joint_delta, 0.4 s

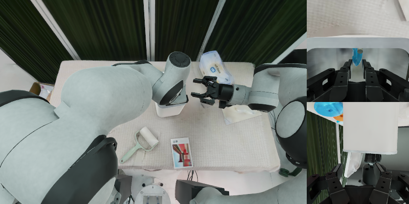R joints -14 22 -5 -133 81 88 -20, 487 -144 192, 15 99 -7, -99 15 0, 61. L joints -25 13 -7 -131 3 144 86, 452 -36 113, 1 0 -100, -25 97 0, 20. Camera 117 22 874, 38 3 -92, 8 -100 0

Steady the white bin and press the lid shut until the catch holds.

R500500500500500500500499 L502413496524478388515500
